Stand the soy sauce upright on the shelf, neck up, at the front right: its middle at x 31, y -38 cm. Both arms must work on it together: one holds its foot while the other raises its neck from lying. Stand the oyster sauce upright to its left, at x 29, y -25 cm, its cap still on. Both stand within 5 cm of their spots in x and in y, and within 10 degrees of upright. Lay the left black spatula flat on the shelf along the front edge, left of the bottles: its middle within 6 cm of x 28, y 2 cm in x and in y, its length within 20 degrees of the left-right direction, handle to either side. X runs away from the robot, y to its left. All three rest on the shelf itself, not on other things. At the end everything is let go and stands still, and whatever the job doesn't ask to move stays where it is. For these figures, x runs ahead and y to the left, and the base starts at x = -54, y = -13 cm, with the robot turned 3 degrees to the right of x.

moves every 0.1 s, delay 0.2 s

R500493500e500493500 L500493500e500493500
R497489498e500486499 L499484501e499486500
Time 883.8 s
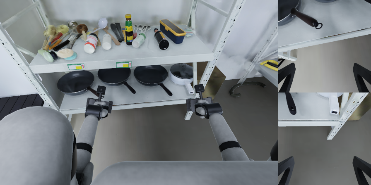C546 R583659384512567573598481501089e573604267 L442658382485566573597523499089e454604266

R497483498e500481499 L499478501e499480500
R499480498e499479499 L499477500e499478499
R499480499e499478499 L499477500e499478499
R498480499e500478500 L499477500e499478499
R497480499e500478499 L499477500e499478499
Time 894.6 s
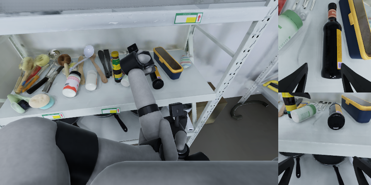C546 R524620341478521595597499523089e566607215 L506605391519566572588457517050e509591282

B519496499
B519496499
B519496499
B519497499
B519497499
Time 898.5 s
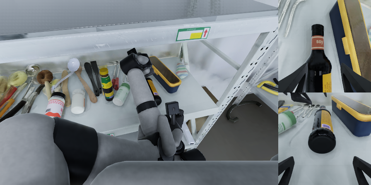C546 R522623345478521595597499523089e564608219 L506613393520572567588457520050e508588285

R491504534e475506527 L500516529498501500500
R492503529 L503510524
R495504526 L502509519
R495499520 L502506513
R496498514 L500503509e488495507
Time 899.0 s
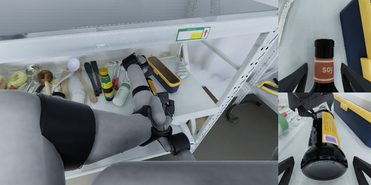C546 R517628361479522595598499522089e555612233 L506627406522576561587457522050e503578297

R498499507500500500467 L498499506501500499460e491498504
R499500503500500500467 L494501502500499501460
R499499501500500500482 L497498501500499501464
L498498501500499501472
L497498501500499501472
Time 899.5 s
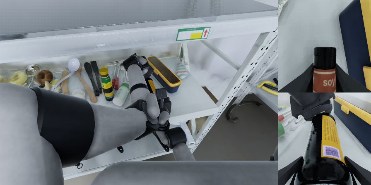C546 R516628366479521595598499522061e553613238 L507629409523576561587456521028e500576300

L496498501500499501472
R499500500500499500506 L496498501
L497498501
L498498501
L499498501
L499498501
L499498501
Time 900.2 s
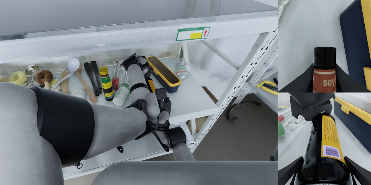C546 R516628366479521595598499522061e553613238 L507629409523576561587456522028e500576300

L499498501
L500497500
L500497500
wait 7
L501498501
hold
R501498501
hold
hold
hold
hold
L500498501
L500497501
R500497501 L501488502504501500490
R500495502 L500478503507502501490
R500492504 L500470502509503502490
R500490505 L501464502510503503490
R500490506501501500500 L502458501512504503490
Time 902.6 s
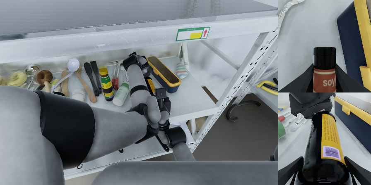C546 R515627366478521595597499523061e553613239 L506626409522573565588457519028e500579298

R500489506 L502455499514504503490e494518487
R500489507502501501500 L503454496515504503490e491520485
R499490507 L503455493516504504490
R499491507502502500500 L503454489516504505490
R499491508 L504454486517505505490
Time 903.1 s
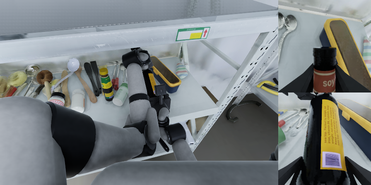C546 R515624369478520595597499523062e552613241 L507607408521559578592462504028e499588291

R500493508 L506457482517505505490
R501493508502502500500 L508459479518505506490
R501494508503502500500 L508464476518504506490
R501496508 L509467474518504506490e491517473
R501497508 L509473472517504506490e491516470
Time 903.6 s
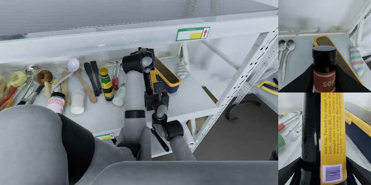C546 R514623372478518596598500522062e551613244 L509589399521538590596474489028e493599280

R502497508502502500500 L510476471516504506490
R502497508502502500500 L509481471515503506490
R502497508 L509484471515502505490
R501495506502501500490e501498506 L505488482510501502490e493506481
R501495505 L504490484508501502490
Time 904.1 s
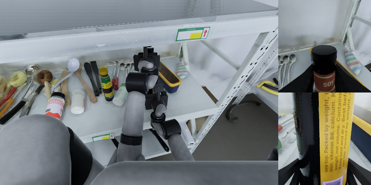C546 R513625374479517596598500521062e550612246 L512581386522517596597491479028e486607266

R501494506503501500490 L505489480511502503490
R502494507503502500490 L507489478511502503490
R501497505 L505494481509501503490e495503479
R501494504 L504493489506501501490
R502492504 L502491495503501499490
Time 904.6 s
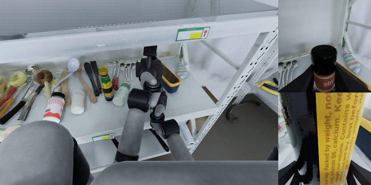C546 R513627376479516597598499521061e550612248 L514580377522505597597501478028e480610257

R502491504 L502490498
R502490504 L502490497
R502490504 L502490497
R502492503 L502490498
R501493502 L502492498
R501494502 L501493499
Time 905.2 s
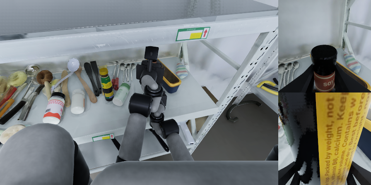C546 R513627376480516597598499521060e550612248 L514580375522502597597502478028e480611254

R501494501 L501493499
R501496501 L501494499
R501496501 L501495499
R500498500 L500496500
L500497500
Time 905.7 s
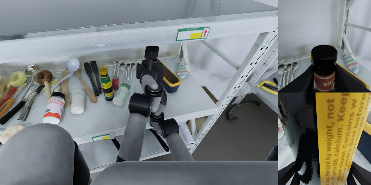C546 R513626377480515597598499520060e549612248 L515579375523502597597502477028e480611254

R500498500 L500497500
R500498500 L500497500501500500530
L500497500501500500530
L500499500500500500526
R499493501 L500511502497500502507
R498492501 L499509501497500501500
R498492501 L500507501
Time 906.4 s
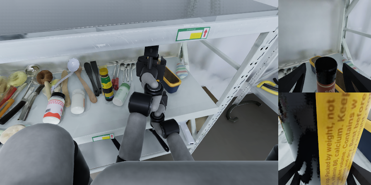C546 R514627377481516597598499519060e549612248 L515575374523497597597501477056e481611254

R499493501 L499505501
R499494501 L493504493499499501511
R499495501 L487501485499500501511
R501495497 L477504477499500500518
R505495494 L469508474498500500514
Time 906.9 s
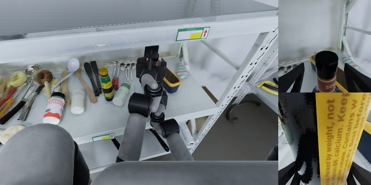C546 R514626377481516597598499519060e550612248 L514577373523500597597502477063e478610253

R513497485 L462517472496501500508
R512501487e506495485 L478509483e383467516
R514499483e505491479 L465509485500501503500e388453510
R508498489 L471505490500500505500e441461496
R516501481 L471515482495500503500
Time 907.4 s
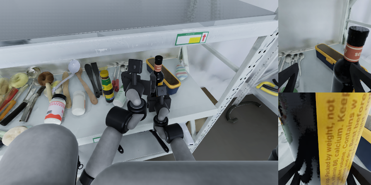C546 R520627374481514597598499519060e554612244 L502585364524502597597498476079e455607246

R523498474498497499490 L464514476495502499500
R534495473499493499490 L451520477494501502500
R540496478499490499490e526486473 L456522479493502502500e458451480
R542499484499488499490e529491480 L457528486492501502500
R540503486498486500490 L459534490491502502500
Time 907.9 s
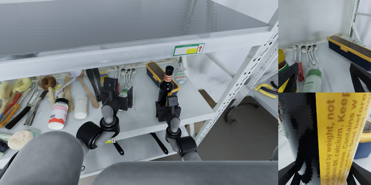C547 R531634362475514596597499525060e560614232 L480601354525507597597500475079e428595235

R530506489499487500490 L460536495491501502500e498494480
R523506491500491499490 L462534497491500502500e504501483
R508510494499495500490 L473525497492499500500
R504513496 L481517498495499500500
R503510498 L493507499
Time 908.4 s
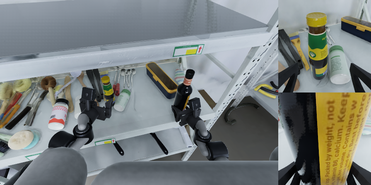C547 R547636358459514590591498542060e571612227 L459616352525521594597500474079e421588227

R502505499 L498502499e505504495
R502501500 Le505504495
R502500500
R502500500
R502501500
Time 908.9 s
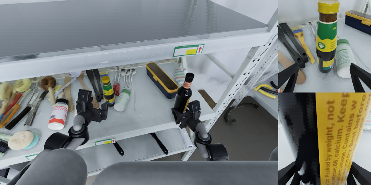C547 R547639357459515590591498542060e571611227 L456619352525524594597499474079e422588226

R502501500
hold
hold
R501498500
R501501500 L505502511
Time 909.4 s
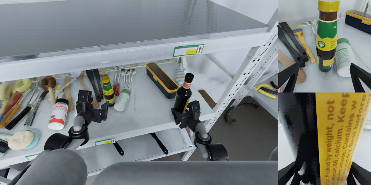C547 R547640357458515589590499543060e571612227 L456620351525524594597499474079e423589227

R502503500 L510506523499500501500
R501503500 L512505536
R501502499 L510498545e518518537
R501502499499500500514 L509497539e520518530
R501502499 L509497531
R504501494498500500525 L506497520
